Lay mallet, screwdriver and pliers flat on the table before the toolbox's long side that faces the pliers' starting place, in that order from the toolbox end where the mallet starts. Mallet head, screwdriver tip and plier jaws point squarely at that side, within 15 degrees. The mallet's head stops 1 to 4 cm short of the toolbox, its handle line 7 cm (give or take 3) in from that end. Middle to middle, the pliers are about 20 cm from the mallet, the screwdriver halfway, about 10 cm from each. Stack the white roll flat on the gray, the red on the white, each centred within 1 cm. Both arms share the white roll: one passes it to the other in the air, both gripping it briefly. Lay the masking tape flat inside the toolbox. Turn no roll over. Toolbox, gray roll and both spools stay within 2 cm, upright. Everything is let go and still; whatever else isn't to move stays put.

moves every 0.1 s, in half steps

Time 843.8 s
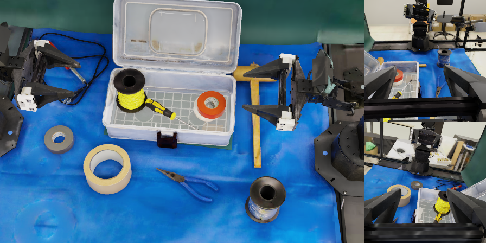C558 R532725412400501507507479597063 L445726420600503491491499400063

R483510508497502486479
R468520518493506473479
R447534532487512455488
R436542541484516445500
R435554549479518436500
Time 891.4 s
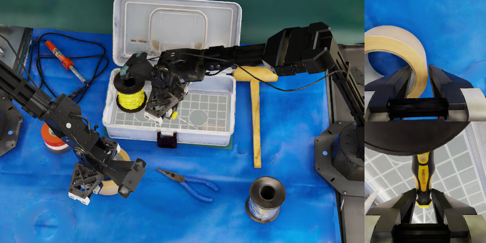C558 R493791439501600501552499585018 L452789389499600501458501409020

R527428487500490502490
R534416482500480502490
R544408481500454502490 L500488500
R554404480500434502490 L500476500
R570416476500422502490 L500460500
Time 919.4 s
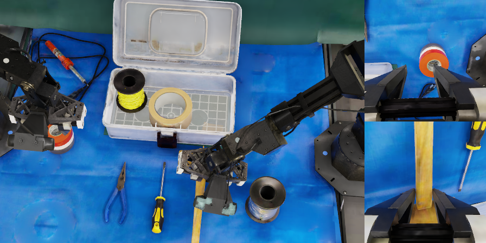C558 R512786391472595513404471507022 L431757406500600501400500509032

R502548500
R504544500
R504528502
R502516500
R504512502
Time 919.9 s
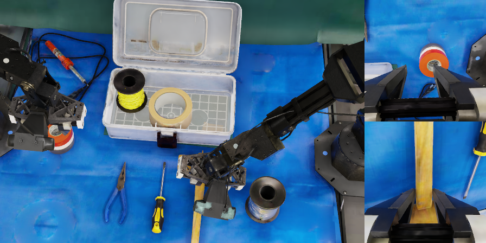C558 R511791391472595513405471507022 L431757406500600501400500509032

R504512500
R504510500
R504510502
R502508500
R502506502
hold
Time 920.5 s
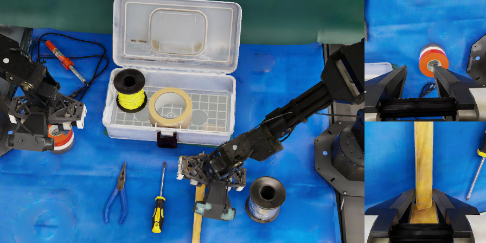C558 R512792391473595513404472507022 L431757406500600501400500509032

hold
hold
R500500500500498500515
R498500500500498500515
R500500500500498500512
hold
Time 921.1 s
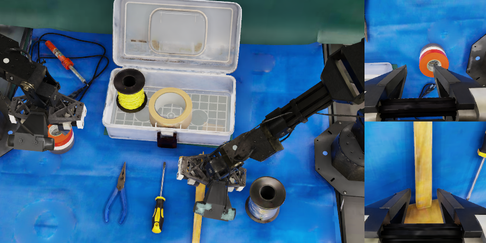C558 R512793391473595513404472507035 L431757406500600501400500509032

hold
hold
hold
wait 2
R500484500
R498470500
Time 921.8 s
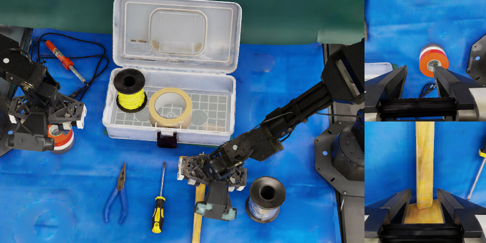C558 R513792391474596513404473506035 L431757406500600501400500509032

R504450498
R504436496498500500500
R534422494493502495500
R565418489491502487500
R591410486488502481500
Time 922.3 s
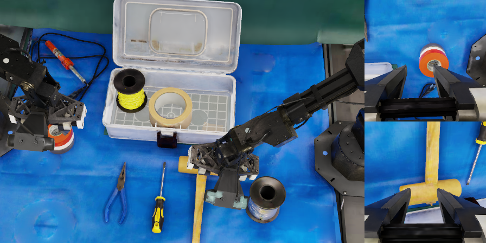C558 R519780391478597511403477507035 L431757406500600501400500509032

R611410486487502475500
R615412485487502475500
R613414486487502475500
R593432486490500479500
R573448488492500483500
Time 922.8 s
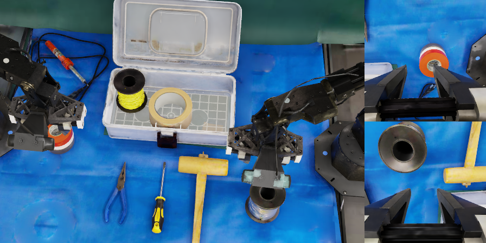C558 R543760388496600502401496510035 L431757406500600501400500509032

R539472492495498490500
R516488496
R504498496
R502500496
hold
hold
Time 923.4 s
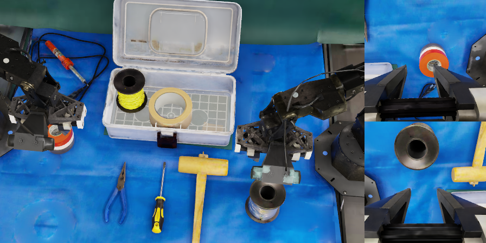C558 R547757388498600500401498510035 L431757406500600501400500509032

hold
hold
hold
hold
hold
hold
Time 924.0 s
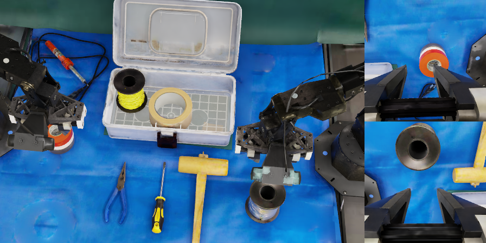C558 R547757388499600500400499510035 L431757406500600501400500509032

hold
hold
hold
hold
hold
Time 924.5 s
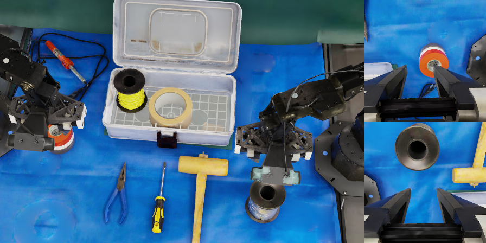C558 R547757388499600500400499510035 L431757406500600501400500509032

hold
hold
hold
hold
hold
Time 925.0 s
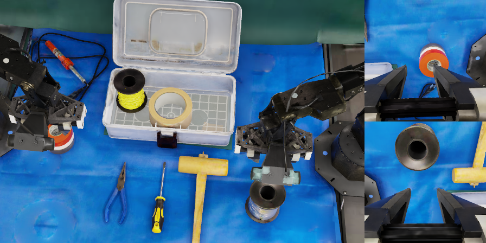C558 R547757388499600500400499510035 L431757406500600501400500509032

done
